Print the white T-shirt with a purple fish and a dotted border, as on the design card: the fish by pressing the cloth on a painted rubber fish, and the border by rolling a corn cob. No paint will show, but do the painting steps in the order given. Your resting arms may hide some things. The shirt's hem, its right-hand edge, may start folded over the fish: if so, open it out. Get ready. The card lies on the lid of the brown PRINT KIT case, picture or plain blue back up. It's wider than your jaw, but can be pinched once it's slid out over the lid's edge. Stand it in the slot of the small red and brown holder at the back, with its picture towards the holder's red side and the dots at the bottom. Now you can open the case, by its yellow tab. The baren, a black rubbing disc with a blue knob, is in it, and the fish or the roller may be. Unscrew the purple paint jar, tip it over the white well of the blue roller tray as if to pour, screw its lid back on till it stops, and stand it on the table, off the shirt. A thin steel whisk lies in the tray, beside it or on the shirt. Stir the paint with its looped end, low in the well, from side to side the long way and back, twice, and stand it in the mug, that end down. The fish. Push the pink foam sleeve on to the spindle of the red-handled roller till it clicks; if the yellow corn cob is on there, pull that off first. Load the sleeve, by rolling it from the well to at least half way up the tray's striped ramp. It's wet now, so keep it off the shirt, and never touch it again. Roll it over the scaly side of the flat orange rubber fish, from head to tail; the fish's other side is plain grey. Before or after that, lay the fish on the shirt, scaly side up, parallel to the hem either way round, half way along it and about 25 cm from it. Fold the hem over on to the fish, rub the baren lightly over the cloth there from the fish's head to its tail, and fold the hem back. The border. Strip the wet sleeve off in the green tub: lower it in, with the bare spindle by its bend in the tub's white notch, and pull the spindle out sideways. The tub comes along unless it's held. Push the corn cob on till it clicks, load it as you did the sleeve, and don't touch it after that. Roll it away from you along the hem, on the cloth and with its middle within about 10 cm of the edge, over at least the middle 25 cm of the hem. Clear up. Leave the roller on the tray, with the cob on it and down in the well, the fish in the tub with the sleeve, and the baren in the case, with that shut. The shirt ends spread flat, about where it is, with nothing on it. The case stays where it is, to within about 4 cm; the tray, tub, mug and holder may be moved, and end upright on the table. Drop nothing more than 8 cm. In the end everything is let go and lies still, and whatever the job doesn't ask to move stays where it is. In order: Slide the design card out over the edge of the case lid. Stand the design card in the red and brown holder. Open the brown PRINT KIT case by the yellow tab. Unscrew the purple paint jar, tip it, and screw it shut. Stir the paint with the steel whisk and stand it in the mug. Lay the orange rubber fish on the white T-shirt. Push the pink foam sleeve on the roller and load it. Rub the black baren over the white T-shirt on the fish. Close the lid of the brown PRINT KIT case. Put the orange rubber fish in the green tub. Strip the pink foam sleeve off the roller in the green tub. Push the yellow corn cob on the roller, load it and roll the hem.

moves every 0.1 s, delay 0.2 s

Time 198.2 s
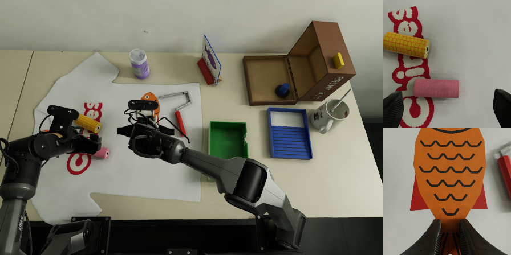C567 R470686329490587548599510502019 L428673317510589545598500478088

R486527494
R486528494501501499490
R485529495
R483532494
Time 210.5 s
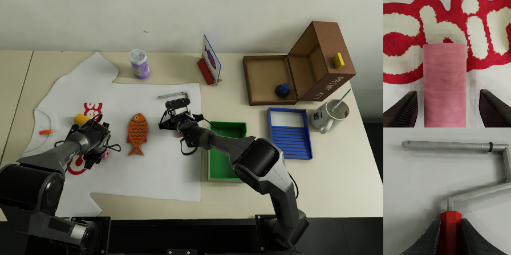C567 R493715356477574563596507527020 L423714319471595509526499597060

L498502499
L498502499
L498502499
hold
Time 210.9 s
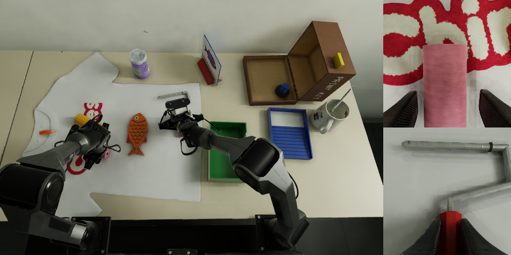C567 R493715356477574563596507527020 L422714319471595509527499596060

hold
hold
hold
L500500500500500500461
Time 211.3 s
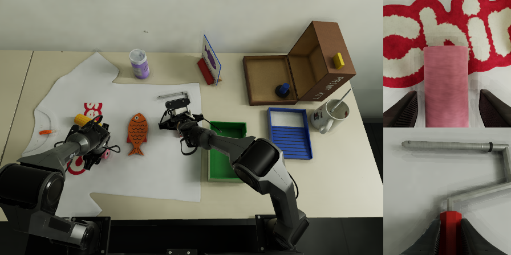C567 R493715356477574563596507527020 L422714319471595509527499596060

L500500500500500500461
L500500500500500500476
L500500500500500500485
L500500500500500500485
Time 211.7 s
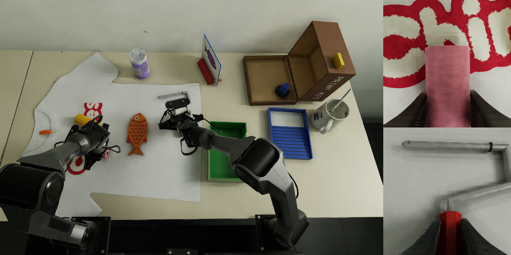C567 R493715356477574563596507527020 L422714319471595509527499596037

L500500500500500500485
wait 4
R500485500 L501486499
R501471499 L501472499
R505456494501498499490 L506463499500503500490
R509445491501496499490 L513459501500507499490
R516450483501490495490 L517469502501513499490
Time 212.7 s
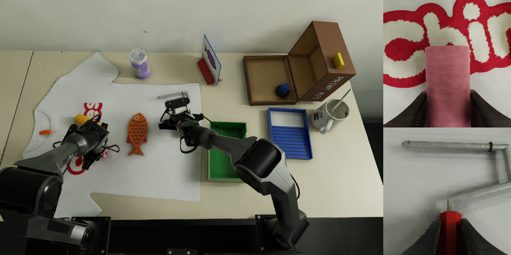C567 R493710355477575562596507528020 L421709319470595509528500596037

R522463474500485491490 L518478502502518499490
R521479477499487491490 L514486502502515500490
R522484475499487491490 L515490501502516500490
R523483472499485491490 L517492501502518500490
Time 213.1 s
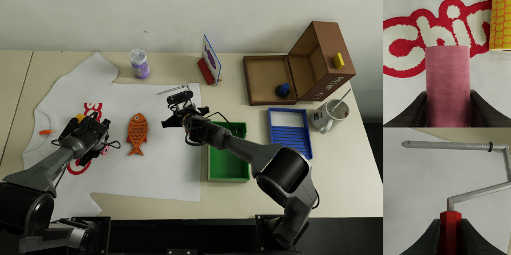C567 R498696350474576560591499540020 L426702319472595514542499591037

R520484475499487492490 L515493502502516500490
R521482474499486492490 L516493503502518500490
R522481471499484492490 L518493504503520500490
R520483474499486493490 L516493503503518500490
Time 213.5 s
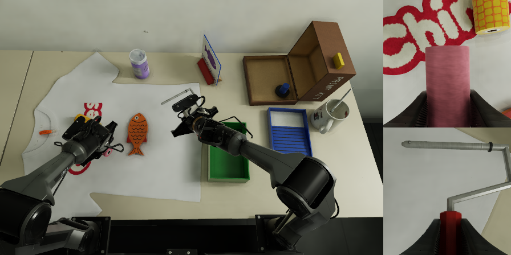C567 R506690341472579554582490556020 L431701319474595519558499582037

R520483473499485493490 L518493504503519500490
R522482472499485492490 L521492504503522500490
R516487478499488494490 L524492504504525500490
R509493487499494497490 L525492504504526500490
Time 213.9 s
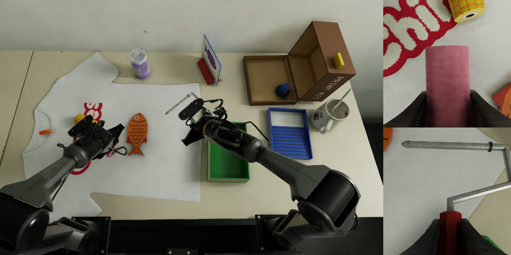C567 R511685334471582550572485568020 L435700319478594524571499570037

R503498494 L525492504504526500490
R502499496 L525491504504526500490
R501499497 L526491504504526499490
R501498497 L527492504504526499490
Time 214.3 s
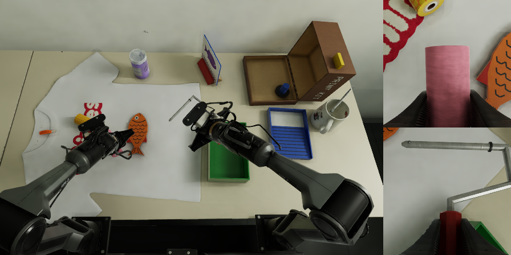C567 R513683331471583547568483572020 L443698321486593533590498545037

R500499497 L528492503503526499490
R500499498 L528492503503526499490
L528491502503526498490
L528491503504525498490
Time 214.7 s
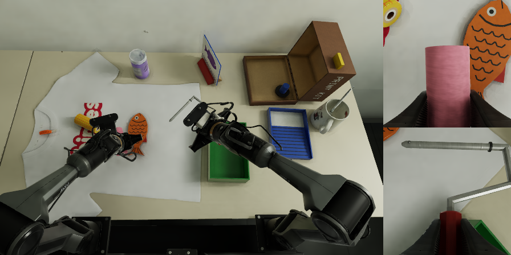C567 R514683331471583547568483571020 L449698321493593536598499521037

L529490503504525498490
L529490503504526498490
L529489504504526498490
L530488505504526497490
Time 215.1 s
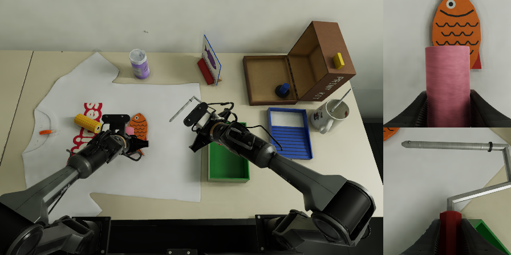C567 R514683331471583547568483571020 L456697321503593537600499494037

L531488506505525497490
L531488506505525497490
L530490506504525498490
L530490506504526498490
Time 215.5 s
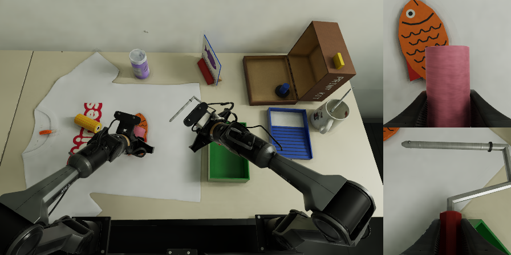C567 R514683331471583547568483571020 L463696321514592536594499466037

L530490506504526498490
L528490505504525498490
L521491504503517498490
L517492505502510498490
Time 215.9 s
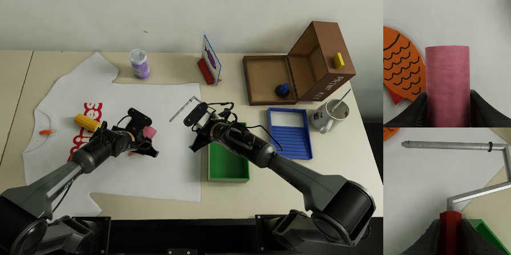C567 R514683331471583547568483571020 L471695322525591533581499441037

L515493506501505498490
L515493507501504498490
L515493506501504498490
L515493506501504498490
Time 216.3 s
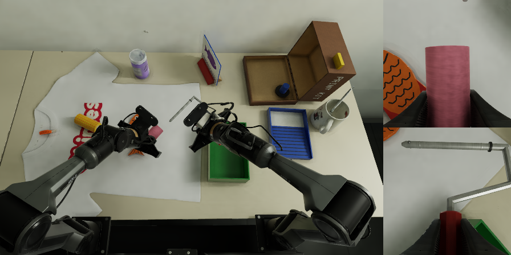C567 R514683331471583547568483571020 L474694324528591532575500434037

L515492506501504498490
L515492506500503498490
L512493504500502498490
L509494502
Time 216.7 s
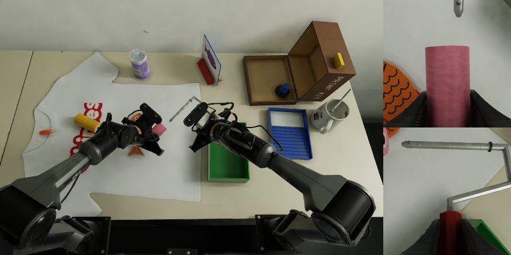C567 R514683331471583547568483571020 L477694325528591531573501431037

L508494500
L507494500
L507494500
L507494501
L506495501
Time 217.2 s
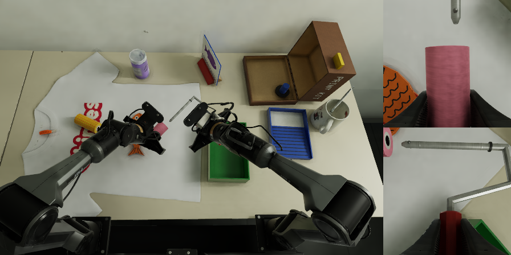C567 R514683331471583547568483571020 L477693326529591531572500431037

L504497500
L502498500
hold
hold
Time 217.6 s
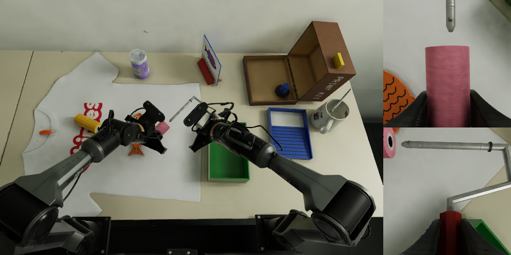C567 R514683331471583547568483571020 L479692326530590531572499431037

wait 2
L503499501
L506499502
L505500501
L502502501
L500503501
L499502501
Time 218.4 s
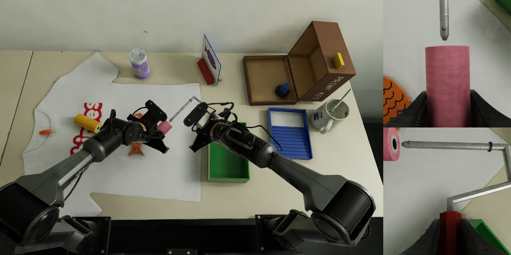C567 R514683331471583547568483571020 L481692326531590531572499430037

L501501503
L503501505
L505500507
L505500507
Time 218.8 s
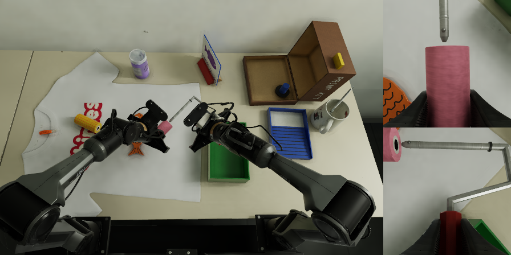C567 R514683331471583547568483571020 L482692327531590531572499431037

L504500506
L504500506
L505499507
L506499506
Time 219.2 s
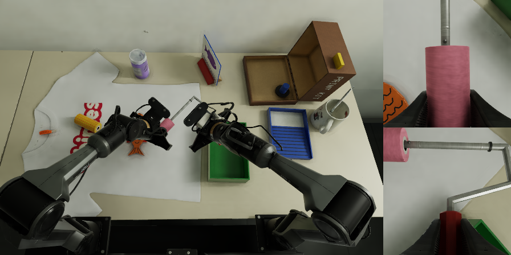C567 R514683331471583547568484571020 L483692329531590530572499431037

L504499504
L502499503
L501499503
L501499503
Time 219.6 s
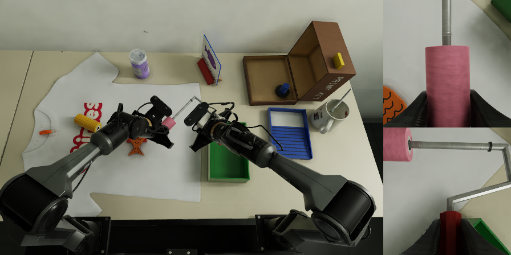C567 R514683331471583547569484571020 L484692330530591530572498431037

L502499503
L502499503
L501499502
L501499502
L501499502
L501499502
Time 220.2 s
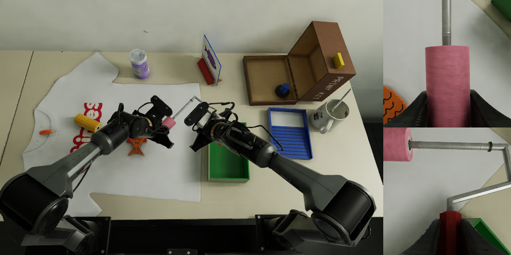C567 R514683331471583547569484571020 L484692330530591530572499430037

L501499502
L501499501
L501499501
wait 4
L508498509
L515496516
L521494522
L521494522
R502501501 L513497511
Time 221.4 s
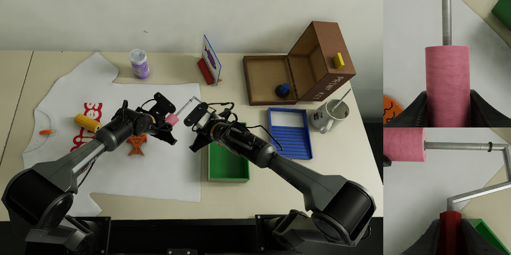C567 R514683330470583547568483572020 L489691335531589532572500431037

R502501501 L510499508497500501490
R502501501 L509499508497500502490
R502501501 L510499509497500502490
R502501501 L506500504497500502490
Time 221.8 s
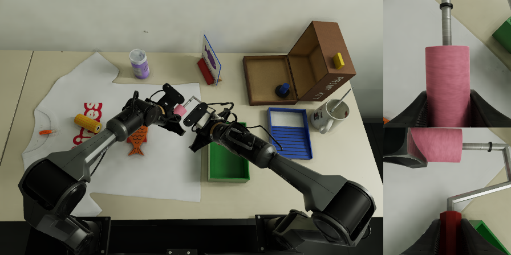C567 R513683330470583548568483572020 L494689341532589533572500430037

R502501501 L504501502496500502490
R502501501 L503501501496500502490
L503501501496500501490
L502501500497500501490
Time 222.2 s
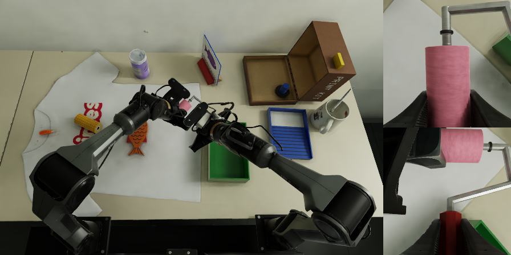C567 R514683331470583548568483571020 L498688345531589533572500430037

L502501500497500502490
L502501501497500501490
L501501500496500502490
L499501499497500502490
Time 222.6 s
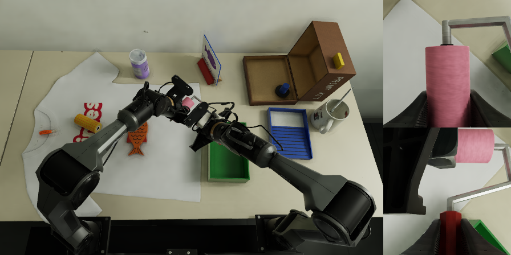C567 R514683331471583548569484571020 L500688347532589533571500430037

R498500499 L498501498497499501490
R498500498 L497501497497498501490
R498500498 L497501497497498501490
R498500498 L497501497497498501490
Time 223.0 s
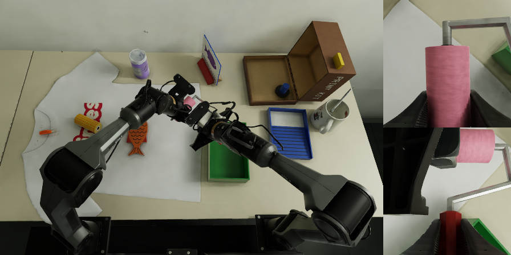C567 R515683331471583548570484570020 L500688347531590532571501429037

R498500498 L497501497497498500490
R498500499 L497501497
L498501498
L498500499
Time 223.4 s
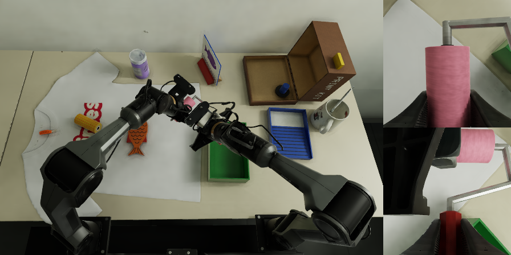C567 R514683331471583548569484570020 L500688347530590531571500430037

hold
hold
hold
hold
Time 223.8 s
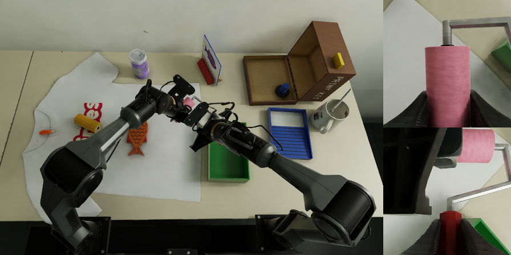C567 R514683331471583547568484571020 L500689347530591530572499430037

L500499500501501500528
L501499500501501500528
L500500500501501500519
R503499503500503502490
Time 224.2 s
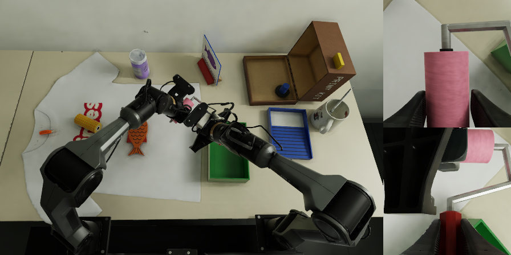C567 R513683330470583547566482573020 L500688347531590530572499431061

R503499503500503502490
R503499503500503501490 L499501499
R504500502 L499501498
R503500501 L493490493
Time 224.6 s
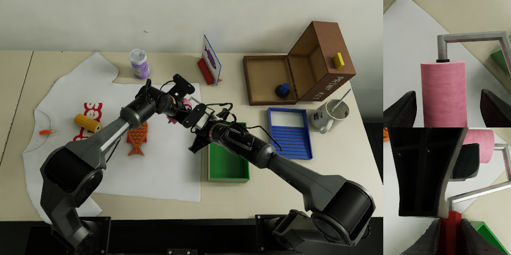C567 R513683330470583547567483573020 L500688347531590531572499431063

R503500500 L487480487
L477475481499499501500
L470476479499497502500
L469483480498496502500
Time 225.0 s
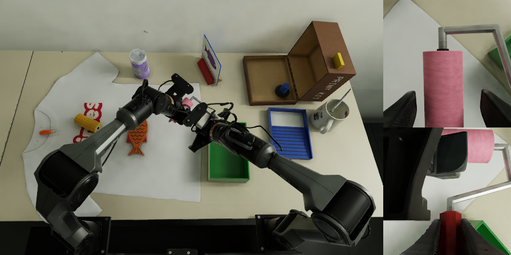C567 R513683330470583547568484571020 L497681343532589532572499431063

L464491482499494502500
L459497483499492502500
L455500484499490502500
L468500491500492501500
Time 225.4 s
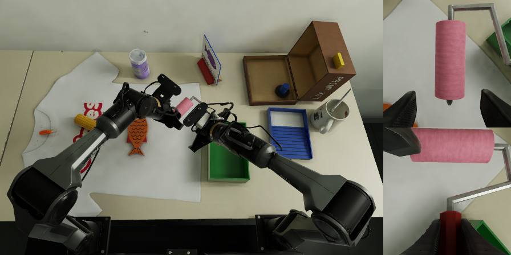C567 R513683330470583547568484571020 L488677337530590533576498434063

L469500491500492501500
L465499490501492501500
L458500487501490501500
L469500492501493501500
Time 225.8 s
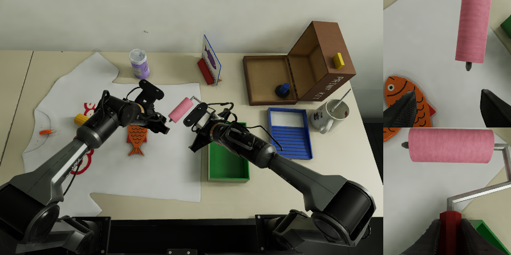C567 R514683330470583547568483571020 L477676333527590535581498442063

L469500491500493501500
L465500490500492501500
L458500486500490501500
L469500490500493501500
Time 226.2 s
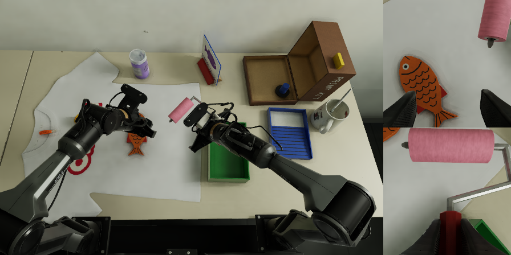C567 R514683330470583547568483571020 L466675330524589538586499450063

L469501489500493501500
L466501487500493501500
L459501484500491501500
L471501488499494501500
